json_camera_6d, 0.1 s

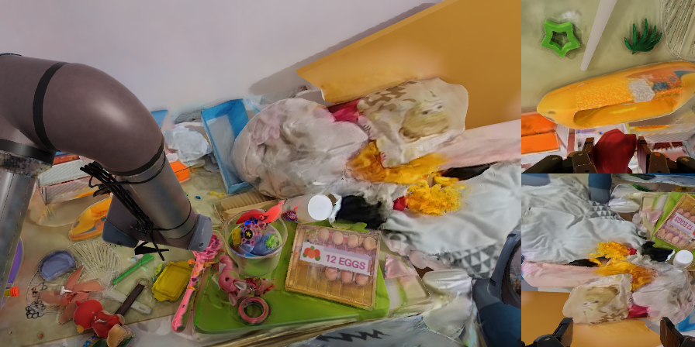R 527 -235 744, -10 31 94, -97 18 -16, 88. L -365 37 1197, -39 14 91, -89 20 -41, 48. Camera 964, 0 -74 -67
{"right": {"position": [0.527, -0.235, 0.744], "rotation": [0.217, 0.933, -0.288, -0.971, 0.177, -0.160], "gripper": 0.088}, "left": {"position": [-0.365, 0.037, 1.197], "rotation": [0.243, 0.969, -0.042, -0.887, 0.205, -0.413], "gripper": 0.048}}

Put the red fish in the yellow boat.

{"right": {"position": [0.527, -0.235, 0.744], "rotation": [0.217, 0.933, -0.288, -0.971, 0.177, -0.160], "gripper": 0.088}, "left": {"position": [-0.380, 0.027, 1.201], "rotation": [0.369, 0.922, 0.120, -0.813, 0.383, -0.439], "gripper": 0.007}}
